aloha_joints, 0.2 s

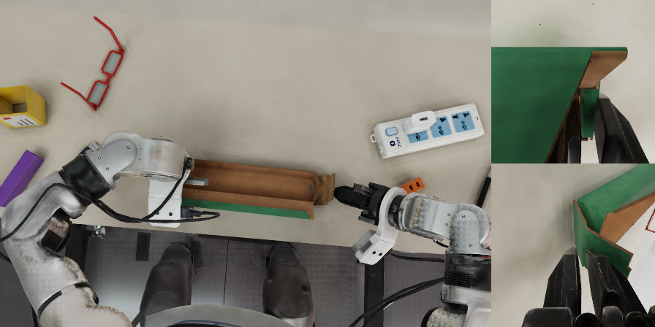R joints -32 -60 18 17 -64 -77 5, 263 -147 44, 22 71 -67, 2 69 73, 6. L joints -60 55 -59 0 25 -42 -79, 256 122 24, 6 -1 -100, -3 100 -1, 9. Camera 132 -12 852, 19 3 -98, 14 -99 0
[-1.048, 0.954, -1.024, 0.002, 0.442, -0.729, -1.385, 0.11, -0.553, -1.045, 0.322, 0.303, -1.118, -1.345, 0.084, 0.08]

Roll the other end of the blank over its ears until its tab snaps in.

[-1.048, 0.954, -1.024, 0.002, 0.442, -0.729, -1.385, 0.00, -0.532, -1.032, 0.280, 0.309, -1.281, -1.362, -0.076, 0.44]
